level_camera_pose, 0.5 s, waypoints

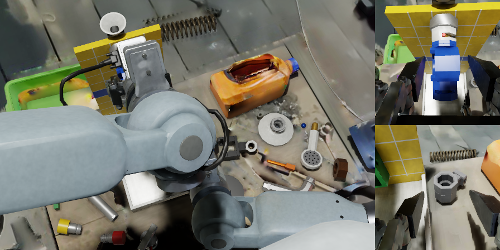R 2 922 387, -18 50 85, 98 0 20, 55. L -96 655 365, -27 71 65, 94 4 34, 50. Camera 984, 0 92 38, 100 0 0
R500731347482550585598500520055 L476664341473571565594504534050

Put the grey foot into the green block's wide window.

R499736355483549585598499520054 L476664341473571565594505534050
